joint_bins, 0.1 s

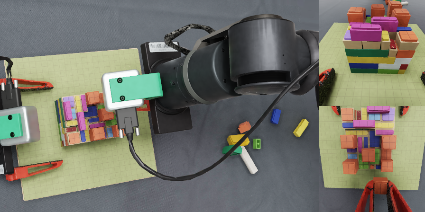R joints 25 157 -70 -15 -78 -8, 385 -49 84, -2 21 -98, 99 12 0, 14. L joints 4 139 -81 -53 17 100, 356 57 9, 10 -93 -34, -99 -11 0, 98. Camera 303 190 704, 10 -39 -91, -5 -92 39

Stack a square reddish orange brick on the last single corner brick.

127 129 128 126 129 127 0 128 128 128 128 128 128 255
